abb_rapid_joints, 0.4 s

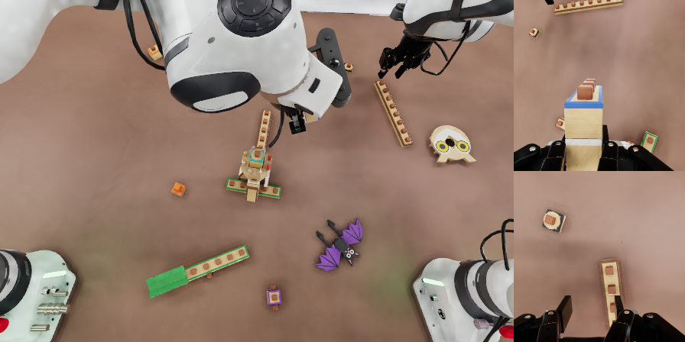R joints 17 28 -11 -109 15 135 -10, 623 -432 96, -1 9 -100, 13 -99 -9, 53. L joints -34 17 -31 -107 25 142 -1, 352 -95 276, 28 -29 -92, -95 -22 -22, 32. Camera 5 1 790, 37 -2 -93, 2 -100 3
T_ROB_R: MoveAbsJ [16.6,28.1,-11.1,-109.0,15.3,135.3,-10.2], vmax, fine, tool0;
T_ROB_R: g_MoveTo 52.8;
T_ROB_L: MoveAbsJ [-34.2,17.4,-31.4,-107.1,25.5,142.4,-1.1], vmax, fine, tool0;
T_ROB_L: g_MoveTo 32.0;

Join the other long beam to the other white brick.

T_ROB_R: MoveAbsJ [18.0,33.8,-12.5,-105.4,10.8,137.6,-12.4], vmax, fine, tool0;
T_ROB_R: g_MoveTo 53.3;
T_ROB_L: MoveAbsJ [-34.1,17.4,-31.5,-107.1,25.4,142.4,-1.1], vmax, fine, tool0;
T_ROB_L: g_MoveTo 0.3;
